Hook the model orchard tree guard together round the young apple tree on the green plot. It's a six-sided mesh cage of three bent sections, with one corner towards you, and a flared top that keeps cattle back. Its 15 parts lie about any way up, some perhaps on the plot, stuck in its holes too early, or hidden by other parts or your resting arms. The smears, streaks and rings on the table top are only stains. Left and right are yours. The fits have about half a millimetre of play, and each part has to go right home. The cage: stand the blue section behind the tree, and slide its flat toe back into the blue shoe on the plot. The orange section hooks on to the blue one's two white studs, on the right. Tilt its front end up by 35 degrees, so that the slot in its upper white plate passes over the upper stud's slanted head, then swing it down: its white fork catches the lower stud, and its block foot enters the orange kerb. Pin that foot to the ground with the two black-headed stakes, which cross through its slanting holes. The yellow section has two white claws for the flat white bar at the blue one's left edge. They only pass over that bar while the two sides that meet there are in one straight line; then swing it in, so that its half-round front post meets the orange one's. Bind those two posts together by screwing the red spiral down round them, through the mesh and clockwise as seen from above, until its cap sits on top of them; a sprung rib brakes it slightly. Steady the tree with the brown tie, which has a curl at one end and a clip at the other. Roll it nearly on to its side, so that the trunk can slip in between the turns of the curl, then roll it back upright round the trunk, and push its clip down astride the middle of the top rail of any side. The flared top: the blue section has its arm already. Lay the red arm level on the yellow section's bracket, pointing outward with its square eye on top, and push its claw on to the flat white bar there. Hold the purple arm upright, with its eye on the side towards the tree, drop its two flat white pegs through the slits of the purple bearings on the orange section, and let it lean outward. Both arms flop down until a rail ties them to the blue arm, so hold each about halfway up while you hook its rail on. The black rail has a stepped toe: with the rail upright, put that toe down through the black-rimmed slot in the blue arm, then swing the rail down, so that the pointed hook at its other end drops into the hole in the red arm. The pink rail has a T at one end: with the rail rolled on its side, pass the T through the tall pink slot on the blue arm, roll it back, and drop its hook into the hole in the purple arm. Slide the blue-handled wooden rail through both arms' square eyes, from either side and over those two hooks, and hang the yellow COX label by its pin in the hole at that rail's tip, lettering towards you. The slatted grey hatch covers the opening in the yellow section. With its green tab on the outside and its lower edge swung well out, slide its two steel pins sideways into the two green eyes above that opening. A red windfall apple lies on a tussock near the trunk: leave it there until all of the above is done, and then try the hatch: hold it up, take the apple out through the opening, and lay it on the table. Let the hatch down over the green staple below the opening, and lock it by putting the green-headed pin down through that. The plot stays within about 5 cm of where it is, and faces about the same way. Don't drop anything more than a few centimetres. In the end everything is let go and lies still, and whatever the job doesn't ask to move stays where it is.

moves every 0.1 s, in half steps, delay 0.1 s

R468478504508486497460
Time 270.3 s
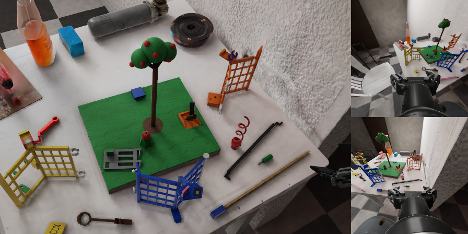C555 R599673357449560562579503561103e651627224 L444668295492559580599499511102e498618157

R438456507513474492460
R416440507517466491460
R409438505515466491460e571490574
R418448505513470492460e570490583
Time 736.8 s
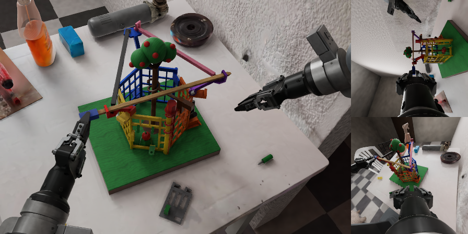C555 R549659378436575517553526581019e672571328 L472645358521498598499600502014e414589226

L511502506
L511502506
L513502506
L513502504
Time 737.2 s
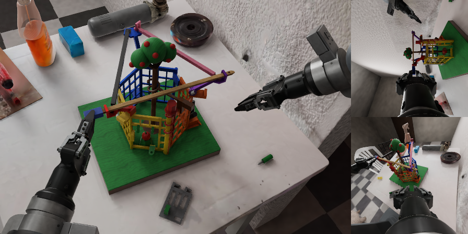C555 R549659378436575517553526581019e672571328 L474645359521498598499600502014e414590227

L507500503
hold
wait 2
L502500502498500498531
L502500500498500498531
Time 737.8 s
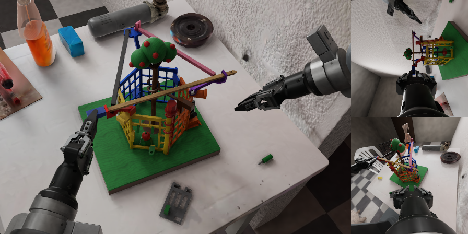C555 R549659378436575517553526581019e672571328 L475645360521499598500600501017e414590228

L500500500500500500526
L498502500500500500509
hold
hold
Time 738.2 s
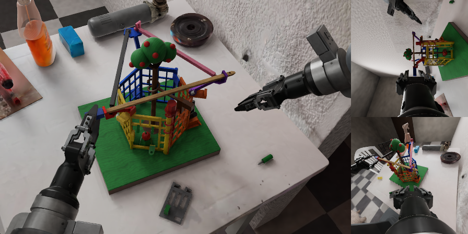C555 R549659378436575517553526581019e672571328 L475645360521499598500600501044e414590228

hold
hold
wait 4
L493502475
L489502451
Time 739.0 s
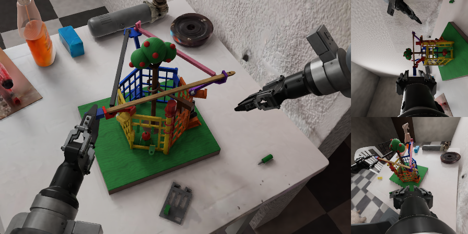C555 R549659378436575517553526581019e672571328 L474645359521498598500600502044e414589225

L480502445497502507505
L479496451496508513505
L465492466492514522500
L459492477489516528500
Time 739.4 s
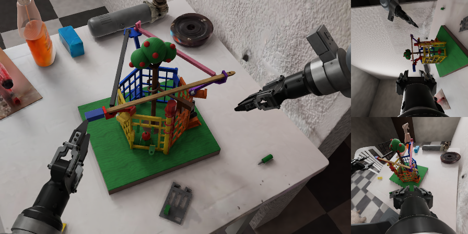C555 R549659378436575517553526581019e672571328 L470646348528505596491600498048e416584214

L452484484489516530500
L452486484487518531500
L453486486490518532500
L455488490490518532500
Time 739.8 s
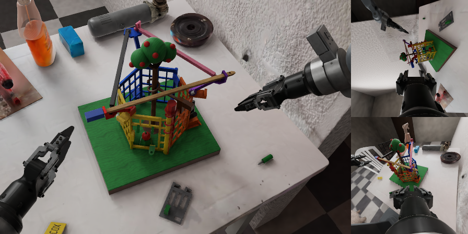C555 R549659378436575517553526581019e672571328 L462644344540523589466594491048e420579201

L473500497487518531500
L487506505489518530500
L499512506487518531500
L501512508487518531500
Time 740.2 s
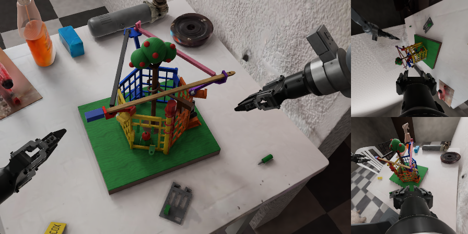C555 R549659378436575517553526581019e672571328 L460646343544538581448584489048e420579199

L506510511487520531500
L506512511485520529500
L506512511485518529500
L504512511487518531500
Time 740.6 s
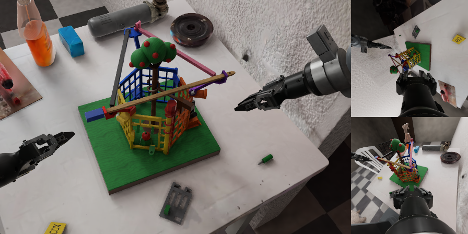C555 R549659378436575517553526581019e672571328 L461650345545556569430570489048e418580205

L495522497487518531500
L485532484485516531500
L475544472483514532500
L471546467483516532500
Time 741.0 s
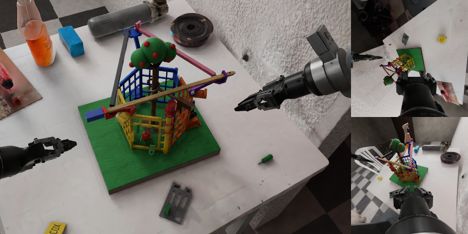C555 R549659378436575517553526581019e672571328 L458658340537575555413549492048e416580211

L481528477491510518500
L481528477491508518500
L471544465486510525500
L483532475491508520500
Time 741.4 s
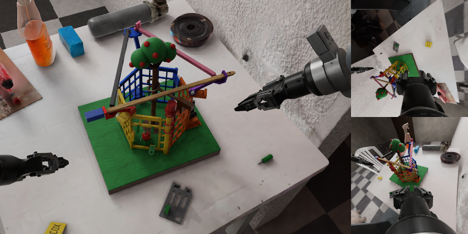C555 R549659378436575517553526581019e672571328 L454665335530583547407536495048e416580212

L487534474493506518500
L485550464490508522500
L488546466490508520500
L496546468491508518500
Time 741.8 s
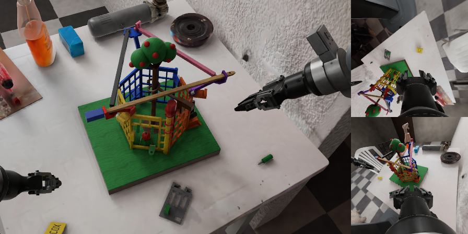C555 R549659378436575517553526581019e672571328 L450675328519590539402521498048e415580214

L495554464491508520500
L501558461493506518500
L503540473496504511500
L504534477496504509500
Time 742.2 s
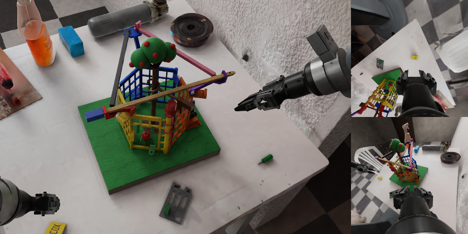C555 R549659378436575517553526581019e672571328 L449684322510593535401511501048e415579216

L501532482496504511500
L503532481496504509500
L501524486498502509500
L500518488499502506500
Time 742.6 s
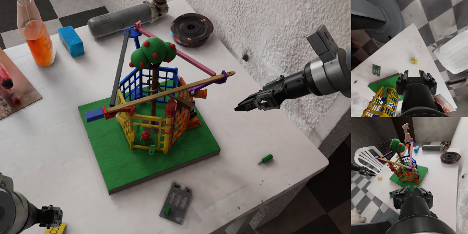C555 R549659378436575517553526581019e672571328 L449689319505595532400505502048e414580217

L504516489499502504500
L502512491
L503510493499502504500
L501510494e498490511
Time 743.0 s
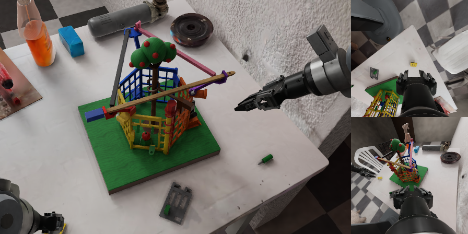C555 R549659378436575517553526581019e672571328 L449692317503595531400502503048e414580219

L503510493499502504500e498488511
L499508494
L502504498
hold
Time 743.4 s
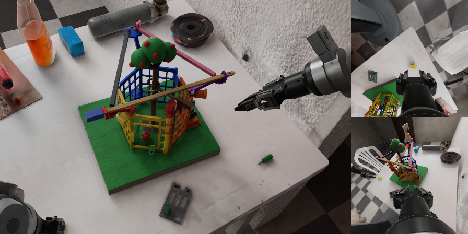C555 R549659378436575517553526581019e672571328 L449694316501595531400500504048e414579221

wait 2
L501522508
L501538514498502500500
L498536509
L494528509
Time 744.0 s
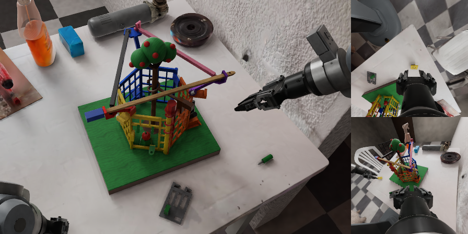C555 R549659378436575517553526581019e672571328 L450700318502595530400500505048e413580226

L495526507500502500500
L495524507
L495518507e499494527
L499516504e499492527
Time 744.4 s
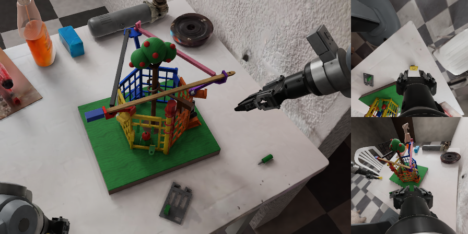C555 R549659378436575517553526581019e672571328 L450704319502595530400501506048e413580230

L497510507
L497512505
L497512505
L498510500
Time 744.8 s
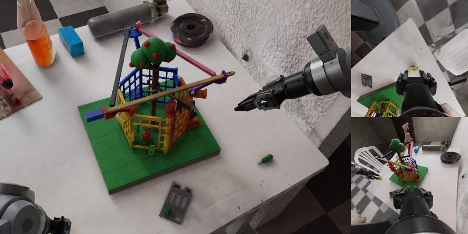C555 R549659378436575517553526581019e672571328 L450706320502595530400500506048e413579233

L498506502
L499506504
L496504503498500500460e501492514
L498502500498500500460e500492510
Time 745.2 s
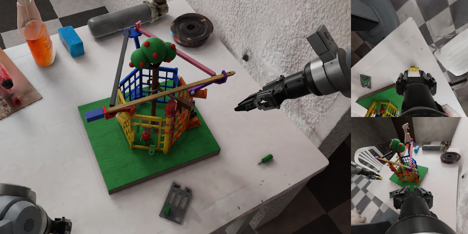C555 R549659378436575517553526581019e672571328 L450708320502596529400501506038e413579234

L497498505500500502462
L496498503502500500465
L498498500500500500465
L498500500500498500465
